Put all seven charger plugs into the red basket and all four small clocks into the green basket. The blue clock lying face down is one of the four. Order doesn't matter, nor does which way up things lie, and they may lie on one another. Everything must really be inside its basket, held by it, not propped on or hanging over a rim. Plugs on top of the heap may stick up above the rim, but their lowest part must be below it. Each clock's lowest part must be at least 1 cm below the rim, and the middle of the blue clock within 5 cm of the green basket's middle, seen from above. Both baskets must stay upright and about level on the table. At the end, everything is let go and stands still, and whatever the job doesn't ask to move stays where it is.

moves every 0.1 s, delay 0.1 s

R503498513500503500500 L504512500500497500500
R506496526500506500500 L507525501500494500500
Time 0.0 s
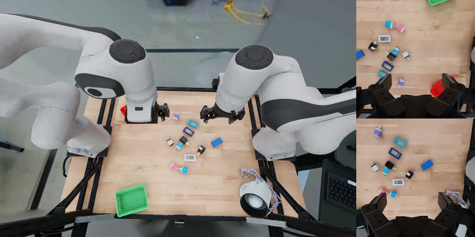C566 R542648313501600499600499496085e660562311 L478648316502600498400502500085e360564318

R508493539500509500500 L511538501500491501494
R511492548501510500500 L512547502500489501494
R514491551501510499500 L512551502500487502493
R516491551501510498500 L512551502500487502500
R517491550501509498500 L512550501500487502495
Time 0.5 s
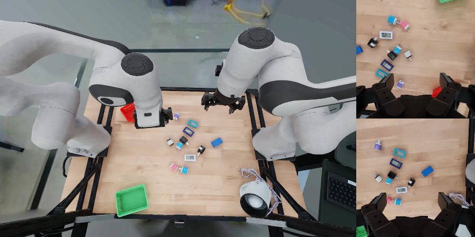C566 R544645329499600499598501482085e662563309 L483663317502600499401502488075e369561317

R518491549501509498500 L513550500500487501500
R520492548501509498500 L513550500500486501495
R521492547501509498500 L513550500500486501500
R524492546500508498500 L512550500500487502494
R526492545500508498500 L513550500500487502500
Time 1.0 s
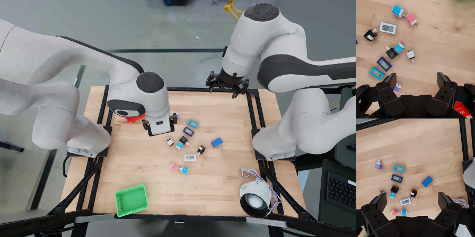C566 R549642345499600499595501470085e663564307 L487678317502600500403502475068e383557316

R529492544500508498500 L513550500499487502495
R531492543501509498500 L512551500499486501500
R533493541501509498500 L512551500499486501493
R535493539500509498500 L512551500500486501500
R538493536500509498500 L511551500500487502495
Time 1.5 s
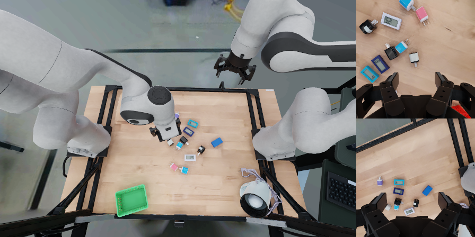C566 R558640360499600500591501458085e665565304 L491694318502600500408502461060e401557316

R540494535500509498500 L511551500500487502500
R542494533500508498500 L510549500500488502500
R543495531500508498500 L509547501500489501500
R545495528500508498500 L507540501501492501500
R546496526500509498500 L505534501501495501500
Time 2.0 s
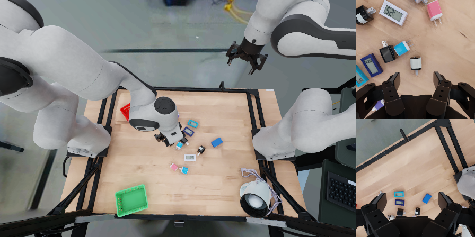C566 R571638372499600500585501447085e667567299 L493710317501600499414500449057e418560317

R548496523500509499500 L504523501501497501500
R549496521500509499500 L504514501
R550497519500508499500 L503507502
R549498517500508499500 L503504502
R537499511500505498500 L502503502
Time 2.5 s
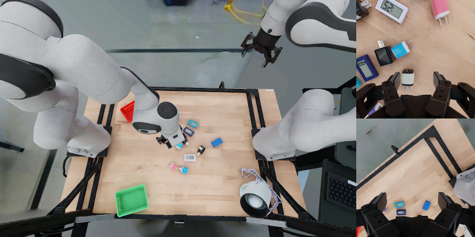C566 R586636381499600500577501436085e670570294 L494714317500600500415500448057e425562318

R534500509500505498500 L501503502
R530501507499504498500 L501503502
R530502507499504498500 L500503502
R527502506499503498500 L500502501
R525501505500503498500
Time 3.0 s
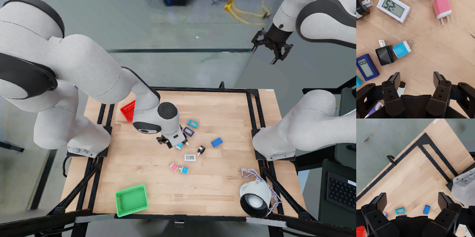C566 R596636384499600500572501431085e671573290 L494715318500600500415500447057e426562318

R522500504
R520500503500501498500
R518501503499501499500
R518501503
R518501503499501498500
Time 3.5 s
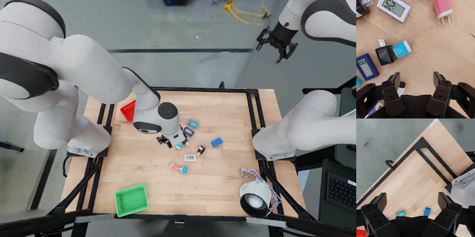C566 R600636386498600501569502428085e671573288 L494715318500600500415500447057e426562318

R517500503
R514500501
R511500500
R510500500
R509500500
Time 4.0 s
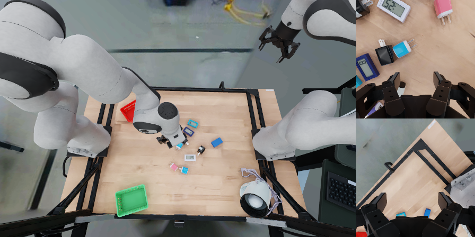C566 R602636387499600501568502427085e671574287 L494715318500600500415500447057e426562318

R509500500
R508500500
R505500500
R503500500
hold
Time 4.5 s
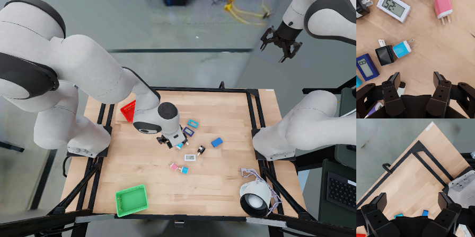C566 R604636387500600500569500428085e671574287 L494715318500600500415500447057e426562318

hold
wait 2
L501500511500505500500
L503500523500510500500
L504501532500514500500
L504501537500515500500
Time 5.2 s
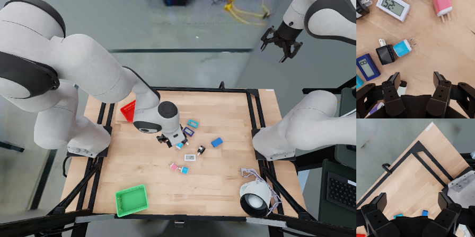C566 R604636387500600500569500428085e671574287 L495715321500600500412500452057e426562319

L504502533500513500500
L503504527500512501500
L503505521500511501500
L503505518500510501500
L503506516500508501500
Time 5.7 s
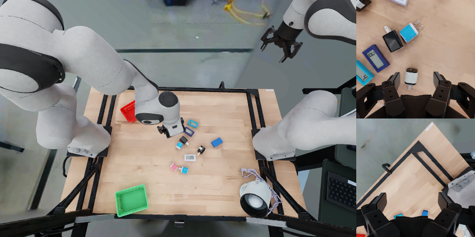C566 R604636387500600500569500428085e671574287 L496715330501600501407501463057e426563322

L502505513499507501500
L502506513499505501500
L502506513499504501500
L502506513
L502506511
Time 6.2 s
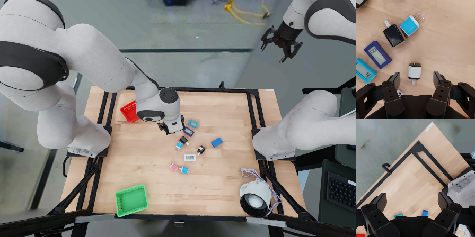C566 R604636387500600500569500428085e671574287 L496715334501600500405501468057e427563323

L502506508
L502506505
L502505504
L501505503
L501505503
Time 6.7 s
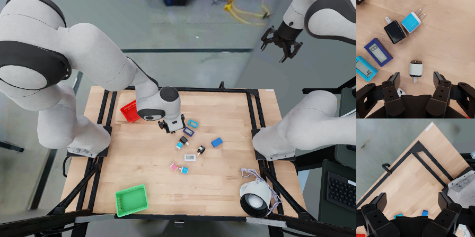C566 R604636387500600500569500428085e671574287 L496715335501600500405501468057e427563324

L501504503
L501503502
L501502501
hold
hold
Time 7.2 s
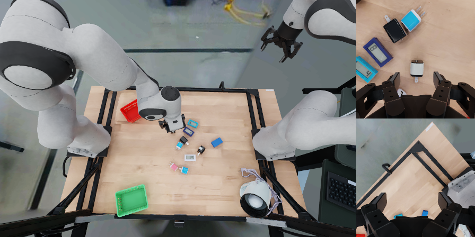C566 R604636387500600500569500428085e671574287 L497717336500600500405500469057e429564324

hold
hold
L499498499
L499499499
L499499499
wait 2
L499506499501502501500
L499514498501503501500
L499514498501504501500
L500519499501505500500
L503519500501505499500
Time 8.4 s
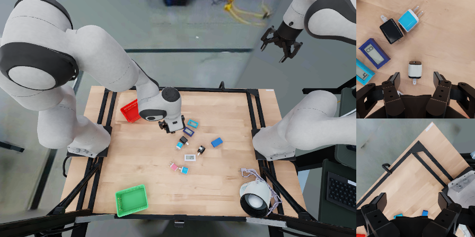C566 R604636387500600500569500428085e671574287 L496719335499600499404499471057e431565325

L504518501501505499500
L505517501501504499500
L505515502501503499500
L506514502502503498500
L505514502502503498500
